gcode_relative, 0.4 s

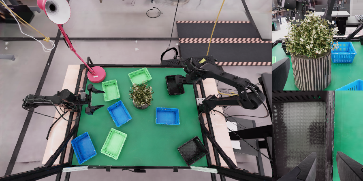R 176 -314 76, 14 23 -96, 10 -97 -22, 20. L 8 219 197, 6 -100 0, -100 -6 -4, 79. Camera -251 7 922, 40 2 -92, 1 -100 -1

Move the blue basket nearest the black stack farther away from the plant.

T1 G91 G1 X-7.0 Y-3.8 Z22.5 A-0.1 B0.0 C0.2 S21.5
